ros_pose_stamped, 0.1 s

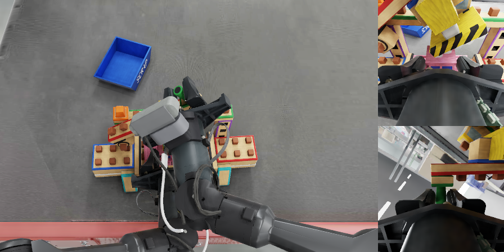R 345 -19 306, 98 9 -16, -17 82 -54, 18. L 302 -1 119, 91 2 -42, 4 -100 3, 52. Camera -6 -4 840, 46 -5 -88, -4 -100 3
right_pose: {position: {x: 0.3451, y: -0.0186, z: 0.3056}, orientation: {x: -0.252, y: 0.718, z: -0.156, w: 0.630}}
right_gripper: {position: 0.0179}
left_pose: {position: {x: 0.3019, y: -0.0008, z: 0.1192}, orientation: {x: 0.842, y: 0.023, z: 0.539, w: 0.003}}
left_gripper: {position: 0.0519}

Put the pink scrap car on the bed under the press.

right_pose: {position: {x: 0.3453, y: -0.0188, z: 0.3056}, orientation: {x: -0.252, y: 0.718, z: -0.156, w: 0.630}}
right_gripper: {position: 0.0159}
left_pose: {position: {x: 0.3049, y: -0.0039, z: 0.1204}, orientation: {x: 0.846, y: 0.021, z: 0.532, w: 0.012}}
left_gripper: {position: 0.0492}
